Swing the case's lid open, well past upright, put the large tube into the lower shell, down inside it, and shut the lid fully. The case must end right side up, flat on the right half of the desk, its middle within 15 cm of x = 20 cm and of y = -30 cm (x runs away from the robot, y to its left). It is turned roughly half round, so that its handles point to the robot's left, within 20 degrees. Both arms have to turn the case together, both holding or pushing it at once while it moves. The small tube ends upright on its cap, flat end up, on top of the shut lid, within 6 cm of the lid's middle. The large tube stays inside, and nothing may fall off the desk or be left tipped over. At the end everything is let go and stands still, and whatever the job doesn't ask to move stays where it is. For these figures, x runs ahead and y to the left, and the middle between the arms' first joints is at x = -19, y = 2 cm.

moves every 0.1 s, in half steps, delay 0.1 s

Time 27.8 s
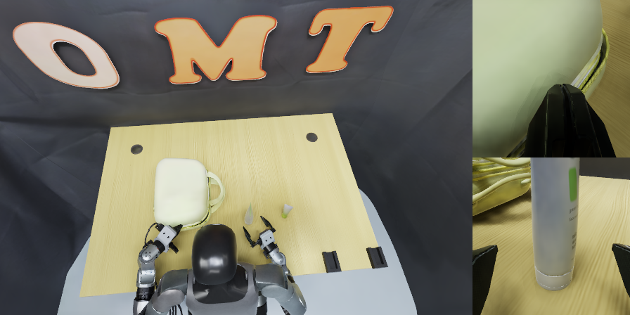C560 R520776338448501586586501552081e551750260 L451761328553541574576517437000e430747248

R485500525
R492502514
R493502513
R493500513
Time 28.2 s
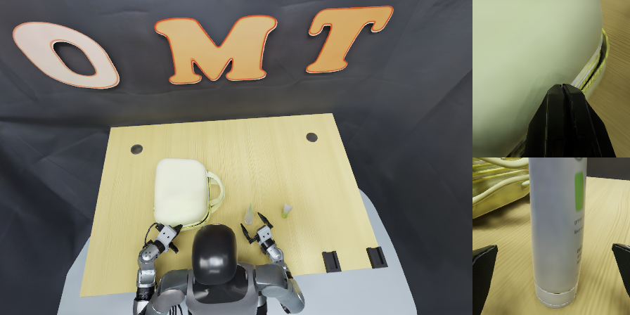C560 R517776341447501585585502553081e550751263 L451761328553541574576517437000e430747248

R492498514
R492500514
R492498514
R492498514
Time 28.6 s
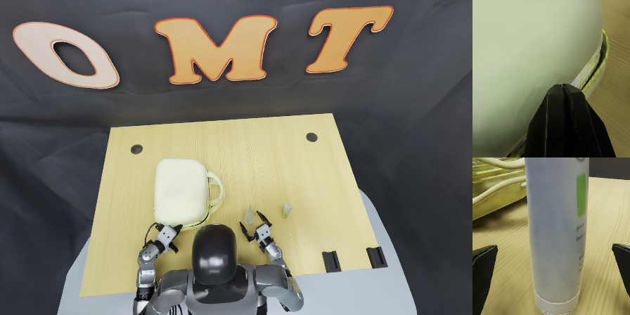C560 R516776343447501585585502553081e550752264 L451761328553541574576517437000e430747248

R493500511
R496500507
R499500504
R497498503
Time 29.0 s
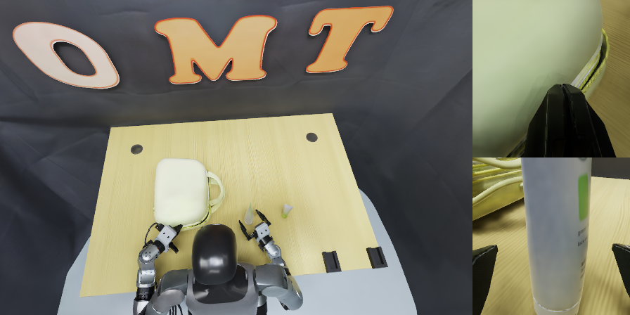C560 R516776344447502585585502553081e550752265 L451761328553541574576517437000e430747248

R497496503
R497496503
R499496504
R499498502
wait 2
